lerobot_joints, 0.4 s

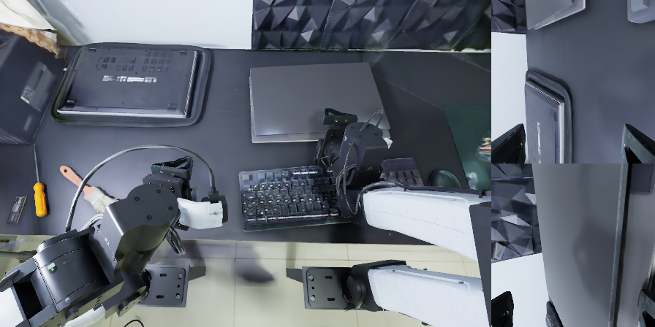R joints 9 86 16 43 6 93, 356 -195 72, 89 2 -45, -45 -1 -89, 84. L joints -49 31 21 -29 -27 60, 201 111 141, 79 -23 -56, -58 0 -82, 67. Camera 49 -1 571, 39 1 -92, 1 -100 0
{"right_j1.pos": 8.6, "right_j2.pos": 86.2, "right_j3.pos": 16.0, "right_j4.pos": 43.4, "right_j5.pos": 6.3, "right_j6.pos": 92.9, "right_grip.pos": 86, "left_j1.pos": -49.1, "left_j2.pos": 31.5, "left_j3.pos": 21.5, "left_j4.pos": -29.0, "left_j5.pos": -26.8, "left_j6.pos": 60.2, "left_grip.pos": 68}

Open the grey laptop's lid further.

{"right_j1.pos": 8.3, "right_j2.pos": 90.1, "right_j3.pos": 16.8, "right_j4.pos": 47.6, "right_j5.pos": 6.0, "right_j6.pos": 92.7, "right_grip.pos": 86, "left_j1.pos": -49.1, "left_j2.pos": 31.5, "left_j3.pos": 21.5, "left_j4.pos": -29.0, "left_j5.pos": -26.8, "left_j6.pos": 60.2, "left_grip.pos": 68}
